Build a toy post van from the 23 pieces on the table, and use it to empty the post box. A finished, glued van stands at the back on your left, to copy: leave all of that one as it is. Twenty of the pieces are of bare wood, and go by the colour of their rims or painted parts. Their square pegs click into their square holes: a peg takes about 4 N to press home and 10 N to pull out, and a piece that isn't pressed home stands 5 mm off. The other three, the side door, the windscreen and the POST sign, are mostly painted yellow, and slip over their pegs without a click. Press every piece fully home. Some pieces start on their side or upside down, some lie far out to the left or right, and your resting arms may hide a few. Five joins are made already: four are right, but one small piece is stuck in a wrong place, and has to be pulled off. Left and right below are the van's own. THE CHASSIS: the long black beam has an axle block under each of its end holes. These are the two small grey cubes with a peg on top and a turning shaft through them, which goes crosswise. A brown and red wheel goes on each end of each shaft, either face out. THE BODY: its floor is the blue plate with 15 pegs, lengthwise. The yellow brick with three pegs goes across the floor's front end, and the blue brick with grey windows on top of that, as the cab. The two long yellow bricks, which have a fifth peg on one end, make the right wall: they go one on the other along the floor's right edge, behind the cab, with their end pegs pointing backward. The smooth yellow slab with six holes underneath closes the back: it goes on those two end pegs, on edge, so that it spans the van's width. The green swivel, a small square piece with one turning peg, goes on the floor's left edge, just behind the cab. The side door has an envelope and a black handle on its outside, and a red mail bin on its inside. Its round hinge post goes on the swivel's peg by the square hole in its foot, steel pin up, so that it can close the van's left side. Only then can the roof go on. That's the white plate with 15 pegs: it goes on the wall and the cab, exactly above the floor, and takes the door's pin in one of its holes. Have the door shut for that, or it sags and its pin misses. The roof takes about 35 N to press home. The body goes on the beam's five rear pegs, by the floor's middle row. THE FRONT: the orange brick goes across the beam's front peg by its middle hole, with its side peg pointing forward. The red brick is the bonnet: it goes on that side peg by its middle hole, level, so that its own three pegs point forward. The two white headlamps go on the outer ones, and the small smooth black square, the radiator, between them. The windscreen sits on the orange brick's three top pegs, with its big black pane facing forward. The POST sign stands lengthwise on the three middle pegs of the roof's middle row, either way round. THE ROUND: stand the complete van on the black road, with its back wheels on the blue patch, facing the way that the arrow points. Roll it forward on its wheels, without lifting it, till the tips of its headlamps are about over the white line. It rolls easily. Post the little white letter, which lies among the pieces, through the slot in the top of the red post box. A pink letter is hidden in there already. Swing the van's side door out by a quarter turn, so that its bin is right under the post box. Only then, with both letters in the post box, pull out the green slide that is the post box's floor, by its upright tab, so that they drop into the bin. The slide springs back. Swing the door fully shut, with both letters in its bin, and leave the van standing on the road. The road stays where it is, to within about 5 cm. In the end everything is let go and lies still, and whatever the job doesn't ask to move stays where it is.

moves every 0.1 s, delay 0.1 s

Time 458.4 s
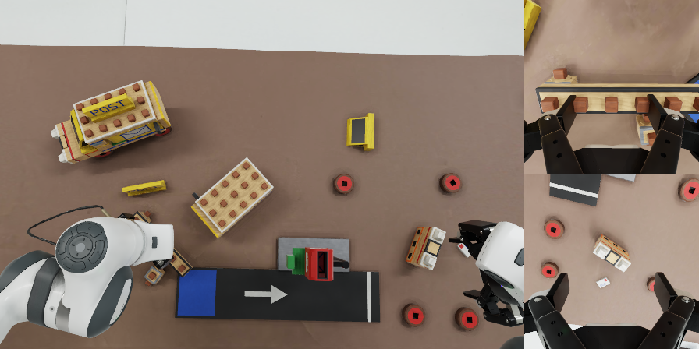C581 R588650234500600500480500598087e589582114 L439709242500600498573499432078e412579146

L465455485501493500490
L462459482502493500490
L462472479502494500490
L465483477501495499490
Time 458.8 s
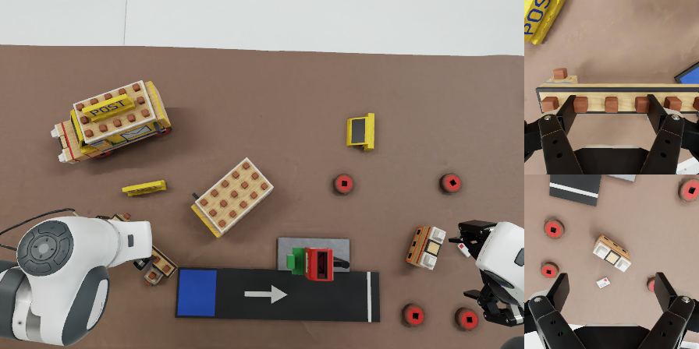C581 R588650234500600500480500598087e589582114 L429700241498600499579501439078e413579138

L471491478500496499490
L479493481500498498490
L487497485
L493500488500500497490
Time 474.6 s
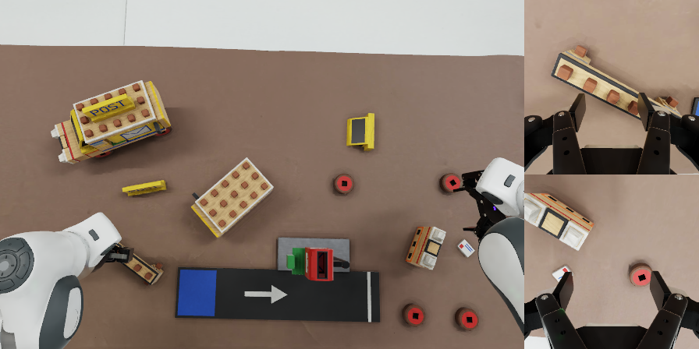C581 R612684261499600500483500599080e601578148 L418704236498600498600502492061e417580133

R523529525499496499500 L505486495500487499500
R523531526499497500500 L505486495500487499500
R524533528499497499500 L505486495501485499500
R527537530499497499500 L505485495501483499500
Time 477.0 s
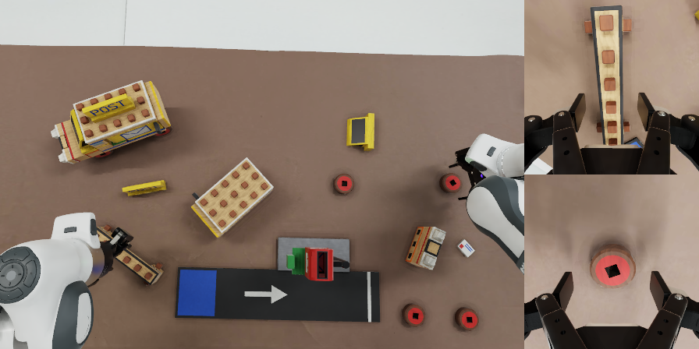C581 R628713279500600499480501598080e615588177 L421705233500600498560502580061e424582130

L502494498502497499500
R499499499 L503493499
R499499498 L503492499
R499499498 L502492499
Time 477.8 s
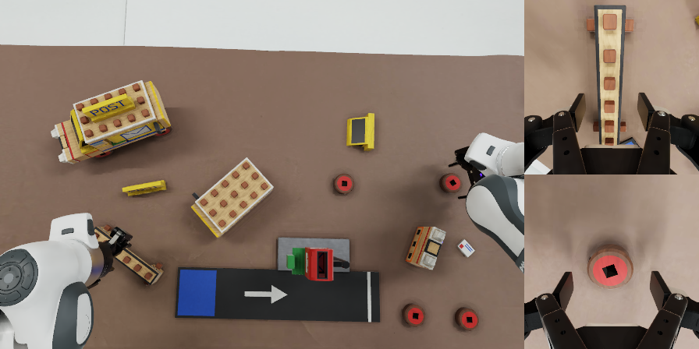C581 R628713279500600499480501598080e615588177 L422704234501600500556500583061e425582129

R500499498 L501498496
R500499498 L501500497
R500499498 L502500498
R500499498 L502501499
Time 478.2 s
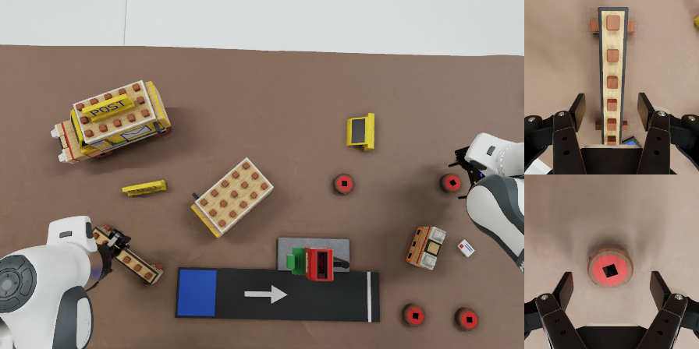C581 R628713279500600499480501598080e615588177 L421703233500600501557500582061e426583126

R499499498 L502501500
R499499498
R499499498
R499499498
R499499498
R499499498
R500499498
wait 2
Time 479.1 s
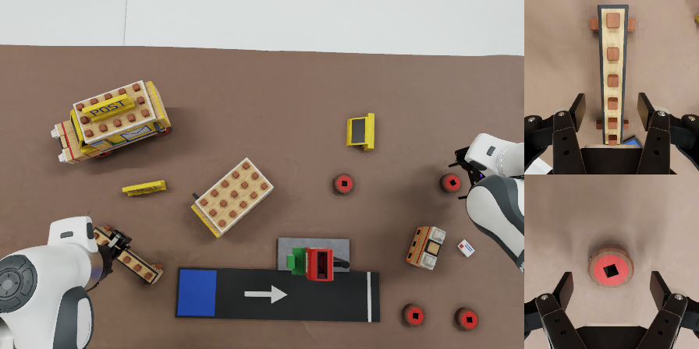C581 R628713279500600499480501598080e615588177 L422703233500600500557500582061e426583126

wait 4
R499506500 L501508501
R498510499499501501500 L501514501
R497512499 L501517501
R498513501 L501519502
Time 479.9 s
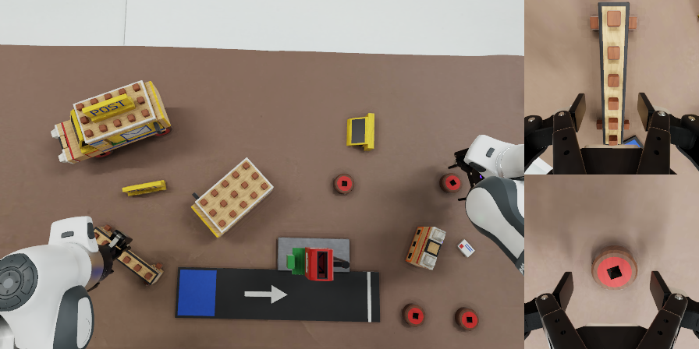C581 R628714278500600498480502598080e615587177 L422704232500600499557500582061e426583127

R498514504 L501518502
R499514506 L500516502
R499515508 L499514503
R499516509 L498513503
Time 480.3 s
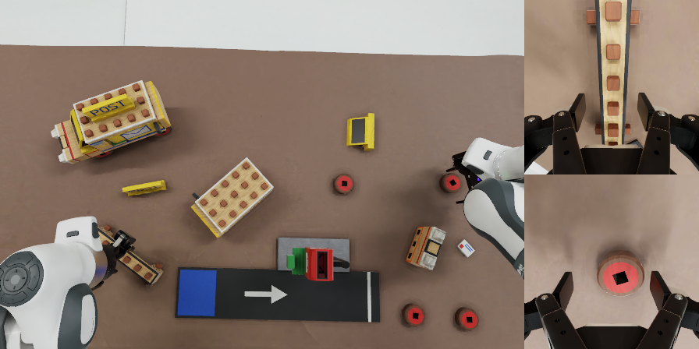C581 R627715276500600497480503598080e615588177 L422708232502600499558500582061e424582130

R499516509 L498514503
R499515509 L497513503
R500513509 L496510503
R500510509 L496507503501498502500
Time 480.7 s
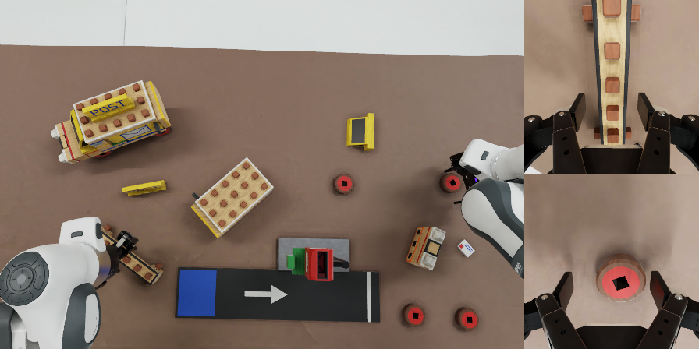C581 R627718276499600497480503598080e616588178 L423711232502600499558500581061e423581132

R500509509 L496505504501498503500
R500508509 L496504504501499503500
R500508509 L496504504502499503500
R500507508 L497503503
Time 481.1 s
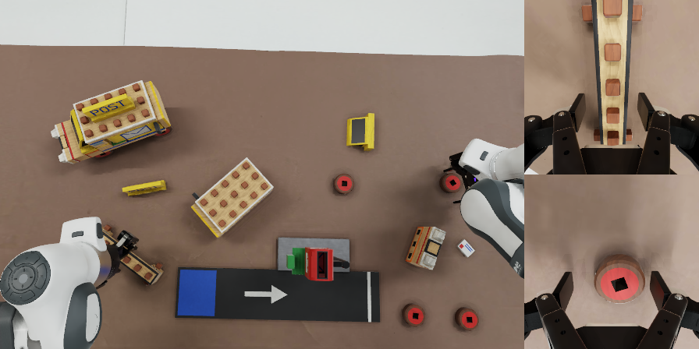C581 R627718277499600497480503598080e616589179 L423712232502600499558500581061e423581133

R500506506 L497502502
R501503505 L497502500
R501500504 L498501500
R501498503
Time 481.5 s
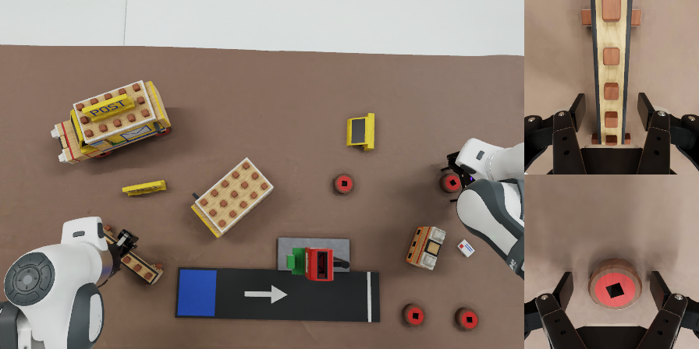C581 R627720278499600498481502598080e617590180 L422712233500600500557500582061e423581134

R501498502
hold
hold
hold
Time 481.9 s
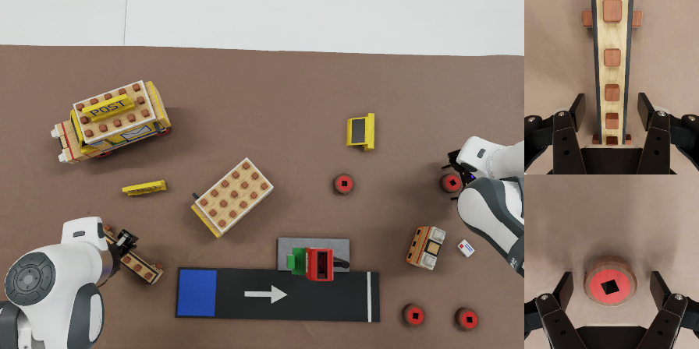C581 R627720279499600498481501598080e617590181 L422712233500600500557500582061e423581134

R500500498
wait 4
R500499499500499500460 L500500500500500500460
R500499500500499500460 L500500500500500500460
R500499500500499500460 L500500500500500500460
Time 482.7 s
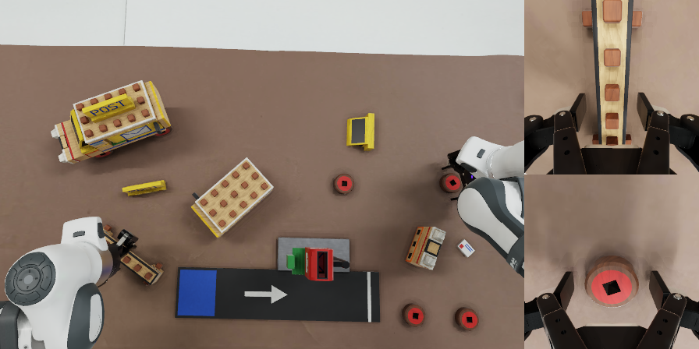C581 R627720279499600498481502598071e617590181 L422712233500600500557500582053e423581134

R500499500500499500460 L500500500500500500460
R500499500500499500460 L500500500500500500468
R500499500500499500460 L500500500500500500468
R500499500500500500460 L500500500500500500468
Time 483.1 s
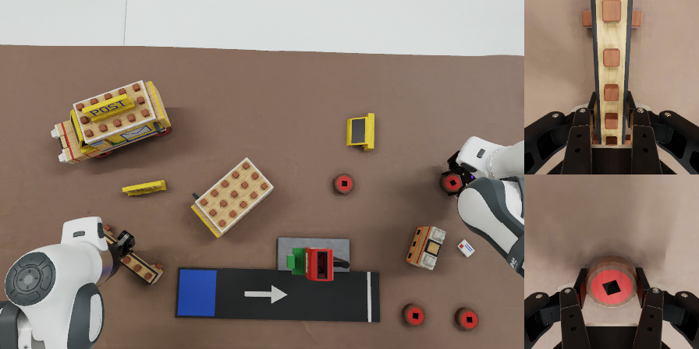C581 R627720279500600498480502598052e617590181 L422712233500600500557500582032e423581134

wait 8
R499490499 L500491500
R499481500 L500482500
R487467497 L506467501501500499490
R475457493499500502490 L511452503502501499490
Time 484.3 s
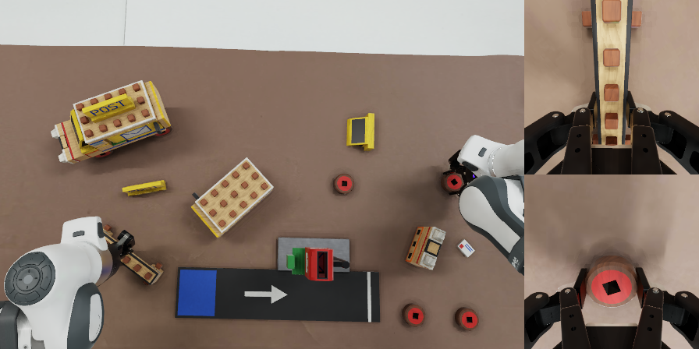C581 R627718279500600497480502598052e616589180 L422712233500600500557500582032e423581133

R462457489498500504490 L517444504504503499490
R455461486497500506490 L521442503506504499490
R453468486497500507490 L524443502508505498490
R466480489498501506490 L519457498506504498490
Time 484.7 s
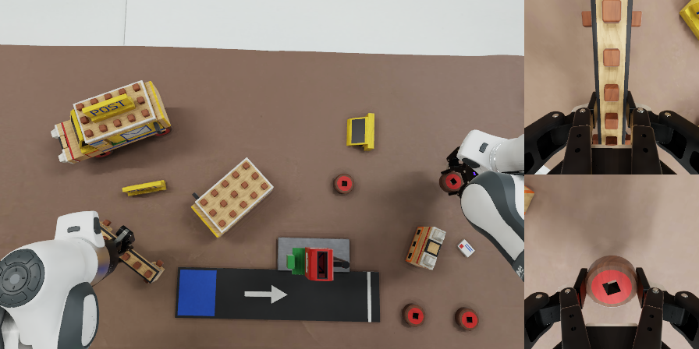C581 R618706277498600495478505597052e612586175 L426700236501600502559498581032e425582127

R466484490497501507490 L520459498507505497490
R463485489496501509490 L522459499507506496490
R456482488495501510490 L527455501508507495490
R465484491497500508490 L522462499506506495490
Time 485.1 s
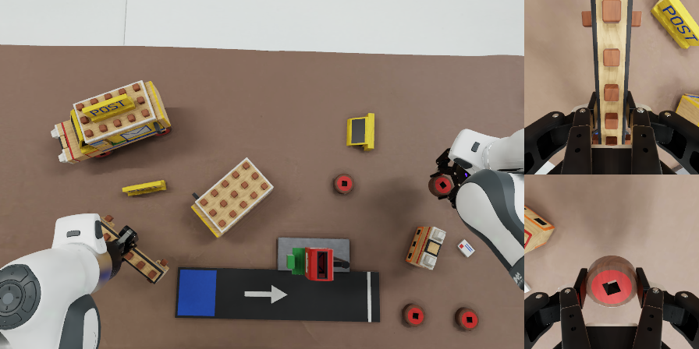C581 R607701274492599489477509597052e610584172 L432690238502600510562491578032e426584119

R464482491497500509490 L523460499507507495490
R461481489496500510490 L525459499508508495490
R456479488495499512490 L528454500509509495490
R465483491497499509490 L523462497507508496490
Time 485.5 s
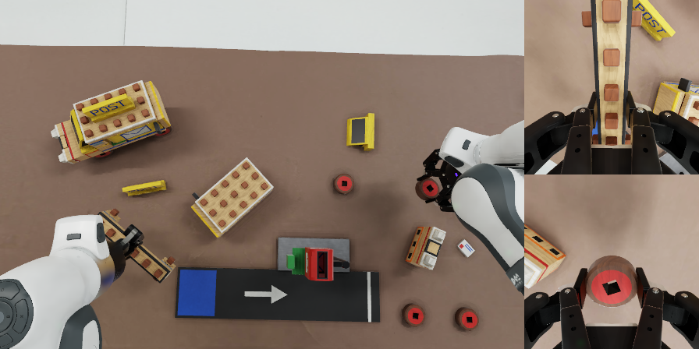C581 R596696271485598484476512596052e608584171 L438682241505599516565484575032e426586115

R464483492497499510490 L524460497508508496490
R461482490496499511490 L525459498508508496490
R455480488494498513490 L528454499509509495490
R465484492496499510490 L523462497507508496490
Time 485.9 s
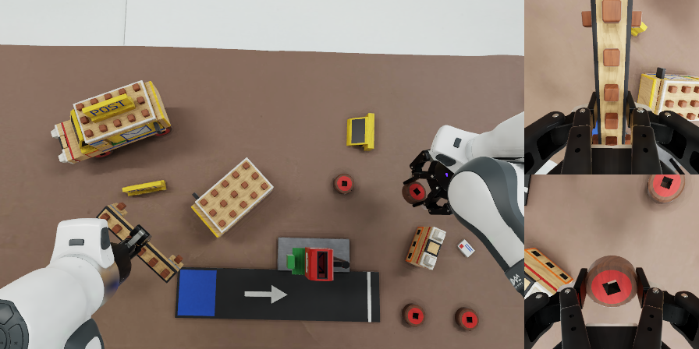C581 R588692269479596480473514595052e607583170 L443674242507597522568479571032e426587111

R464483492496499511490 L524461497507508496490
R460482492495499513490 L525460497507508496490
R455480490494499514490 L529455498508508496490
R465485494496499511490 L523462496507507496490
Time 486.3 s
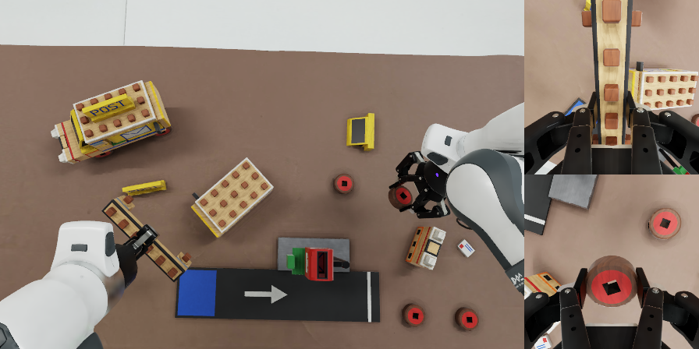C581 R577687265471592474470517594052e606583170 L449666245509595528570474566032e426588108

R463485495496499512490 L522463495506507496490e497506483
R459485494495499513490 L522463495505506497490e497506485
R454482492494499515490 L524461496505507497490
R464487496495499512490 L519467496504505497490
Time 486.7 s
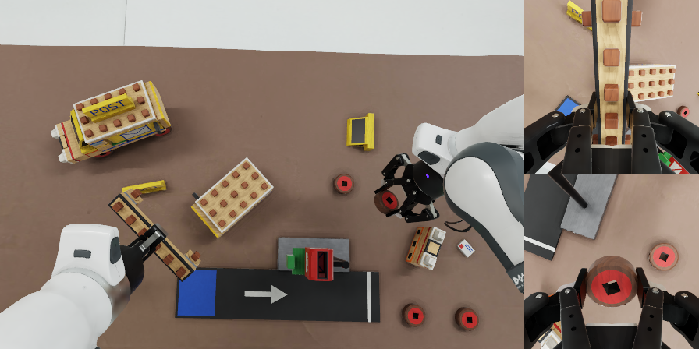C581 R567682262464588469467519592052e605583170 L455658246512593533572469561032e425588107

R463487497495499513490 L516471495503504498490
R459486496494499514490 L514474494502503498490
R453483495493499516490 L514474493501503499490
R463487498495499513490 L512478492
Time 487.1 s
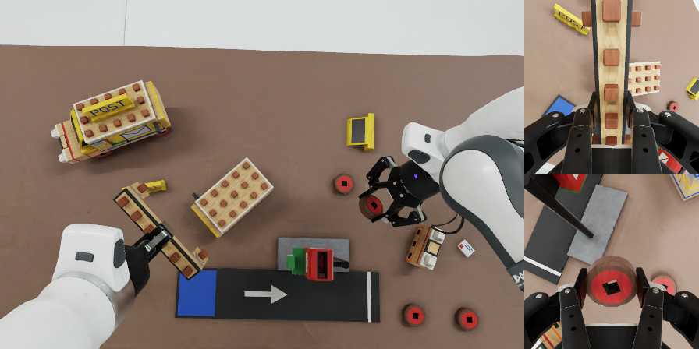C581 R557677259456582463464521591052e605584171 L459652248514592536574466558032e425588107

R462487498495499513490 L509483492
R459485496494500514490 L505487492
R453482495493499516490 L504490492
R463486497495500513490 L503490492
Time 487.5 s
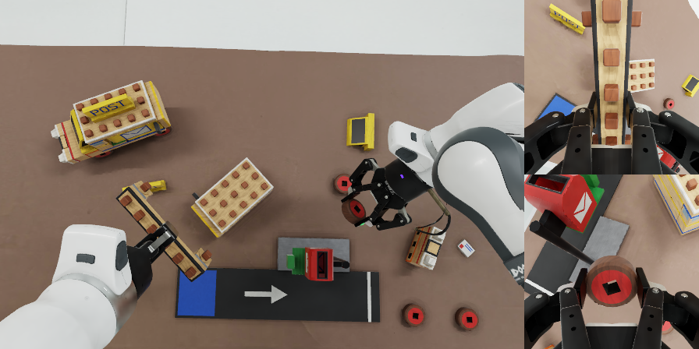C581 R547673257449575458460522589052e604585173 L461649248515592537574465557032e425588107

R462485498495500513490 L503490492
R460483497494500514490 L502491493
R454480495493500515490 L501492494
R464485498494500512490 L499495496
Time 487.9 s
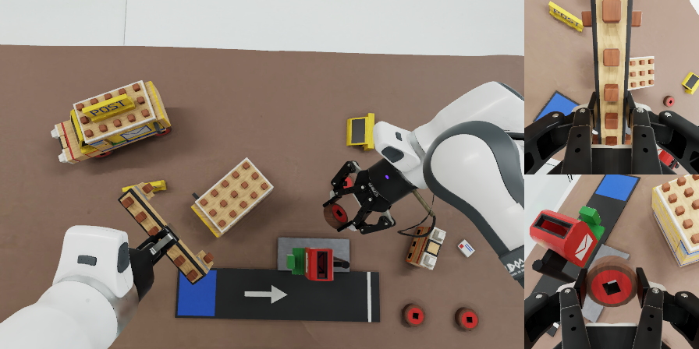C581 R536668254443568454456522587052e604586175 L462648247515592536575466557032e425588106

R463485498494501512490 L499497497
R459482497494501513490
R454479495493501514490
R464484497494501511490 L500503500
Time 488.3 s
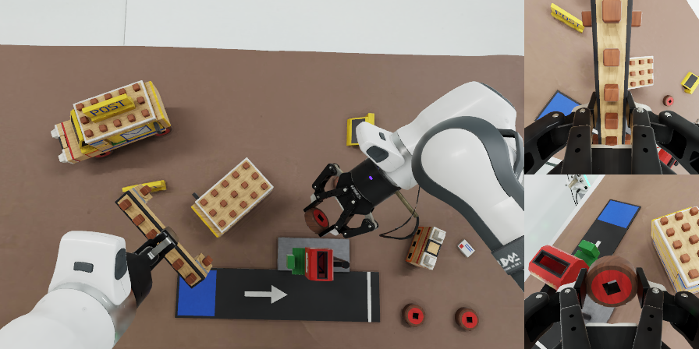C581 R526664251437560450452521585052e603587177 L462646246515592536575466557032e425589105

R463483497494501510490 L500503500
R460481497493502511490 L500503500
R454478496492502512490 L500502501
R464483498494502509490
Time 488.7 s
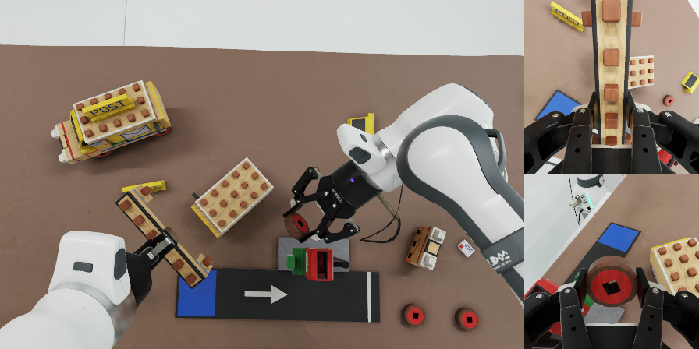C581 R514659248433551446449520583052e602588178 L462647245515592536574466557032e425589105

R463484498494502509490
R460482498493503509490
R454480496493503510490
R463485499494503508490
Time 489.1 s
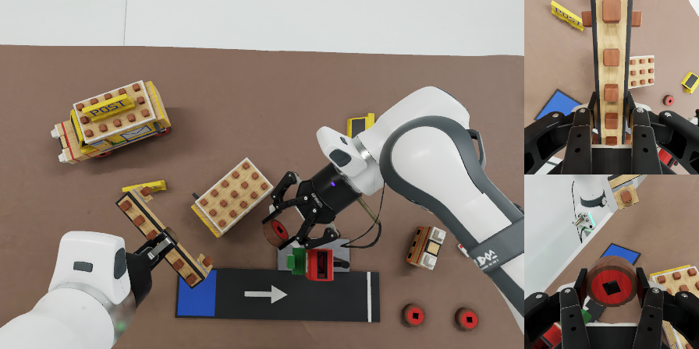C581 R506655245431545444446520582052e601588180 L462647245515592536574466557032e425589105

R461487499495503507490
R461488500495504507490
R461488500495504507490
R467490501495504506490
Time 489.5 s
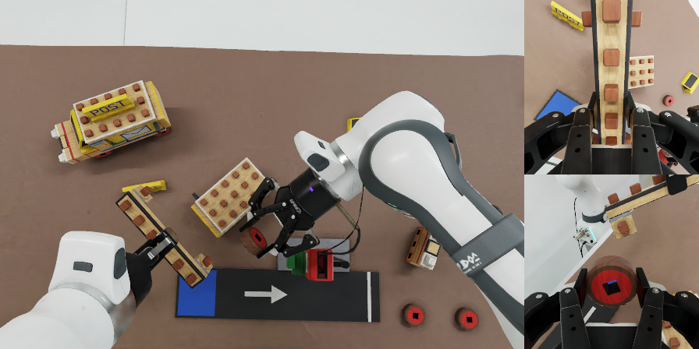C581 R496652242429540442444519581052e599589181 L462647246515592536574465557032e425589105

R471493501496505504490
R475494502497505503490
R477495502497505503490
R479496502497505502490
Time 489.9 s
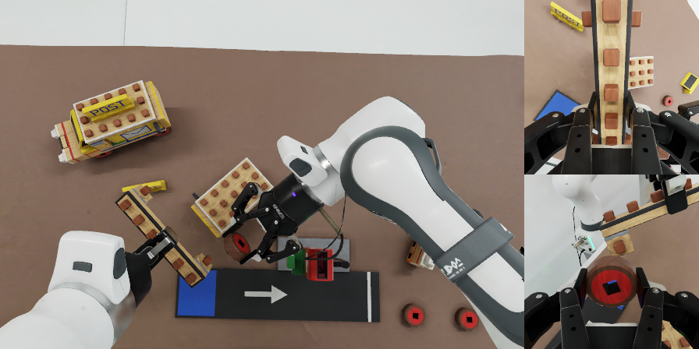C581 R490650240428538441444518581052e598590181 L462647246515592536574465557032e425589105

R482497503497505502490
R483498503497505502490
R484499502496505502490
R484501502496505502490
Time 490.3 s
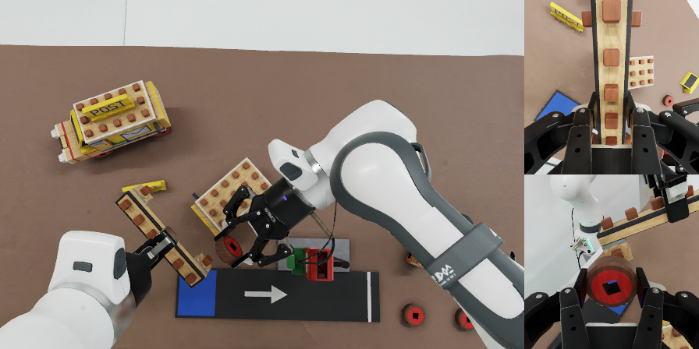C581 R486650238428538441444518581052e596590181 L462647246515592536574465557032e425589105

R484502501496505502490
R486502502497505502490
R489501503497505502490
R491500504497505502490
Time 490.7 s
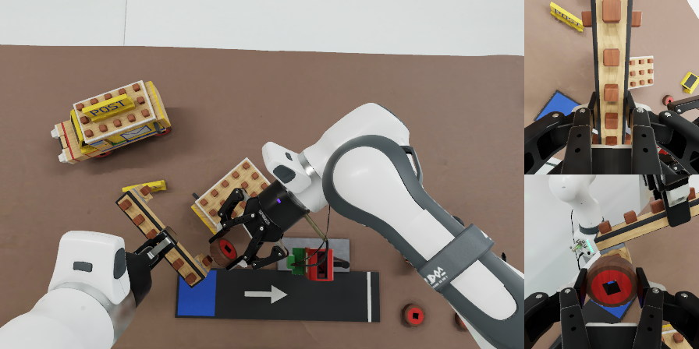C581 R484651237428538441444519580052e596590181 L462647246515592536575465557032e425589105

R492499505497505502490
R492499505497505502490
R492499505497505502490
R494500503497504502490
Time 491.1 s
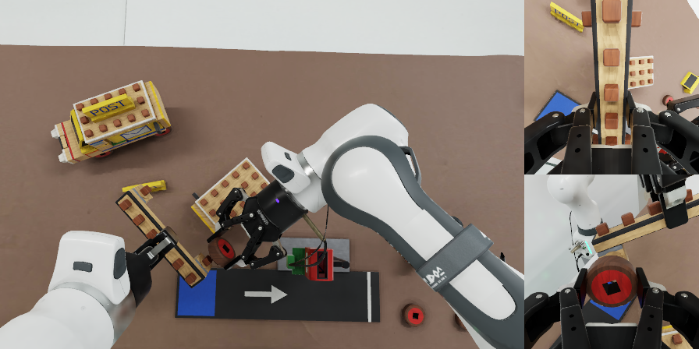C581 R483650238427537442445519581052e596590182 L462647246515592536575465557032e425589105

R497501502498502501490
hold
hold
R501498501
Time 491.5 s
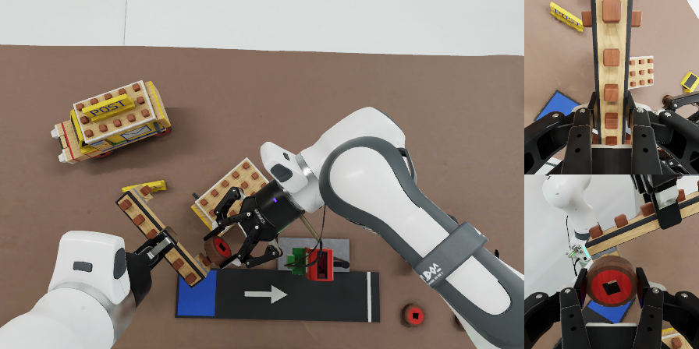C581 R482651238426535443447520582052e596590182 L462647246515592536575465557032e425589105

R502498501
hold
hold
hold
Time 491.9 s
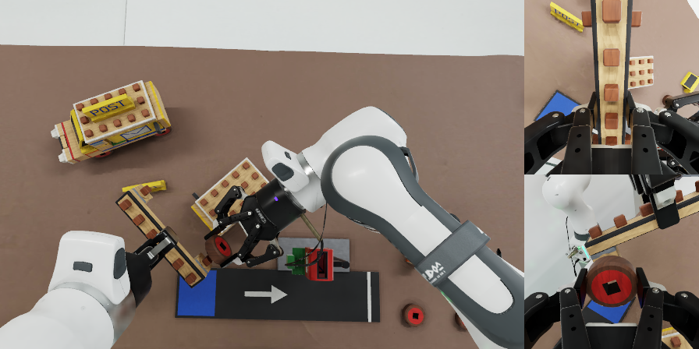C581 R482651239425535443447520582052e596590182 L462647246515592536575465557032e425589105

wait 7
R500499499
R499499498499500499490
R499499497
R499498496
R499498496498500499490
R499497495
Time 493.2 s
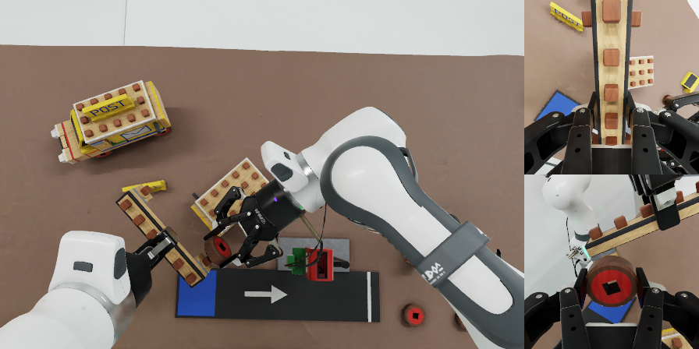C581 R482650238425534443447521582052e596590182 L462647246515592536575465557032e425589105

R499497496
R499498496
R499498497
R499499497
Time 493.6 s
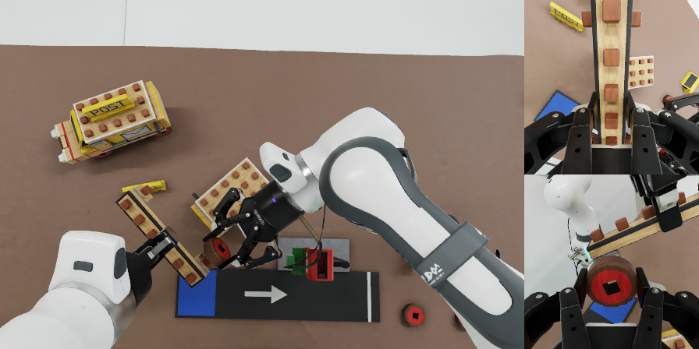C581 R481650238426534443447522582052e596590182 L462647246515592536575465557032e425589105

R499499497
R499499497
R499499497
R499499497
R499499497
R499500497
R499501497
R499501497
R499501497
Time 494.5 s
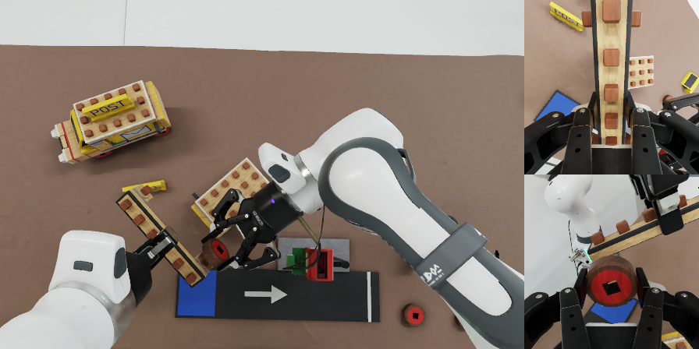C581 R481650237426534442447522582052e596590182 L462647246515592536575465557032e425589105

R499501498
hold
hold
R499502501
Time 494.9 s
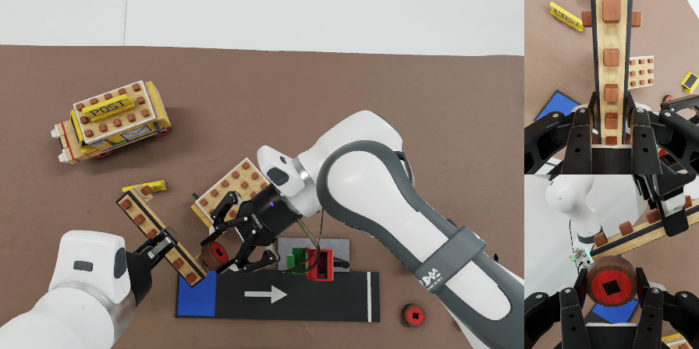C581 R481650236426534442447522582052e596590181 L462647246515592536575465557032e425589105

R499502502
R499502502
R498502502
R498501501
R498501500
hold
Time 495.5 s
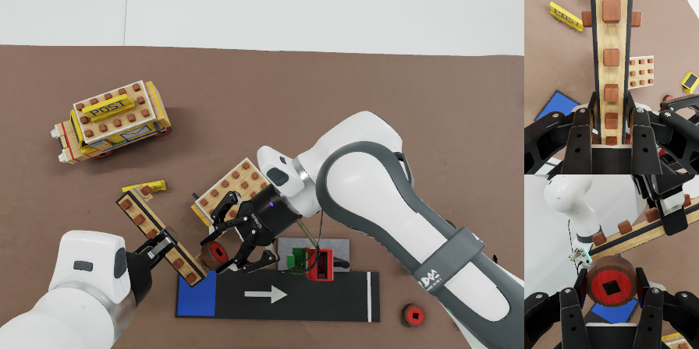C581 R481650236426534443447522582052e596590181 L462647246515592536575465557032e425589105

hold
R499501499
R498501499
R497502498
R497502498
R497501498
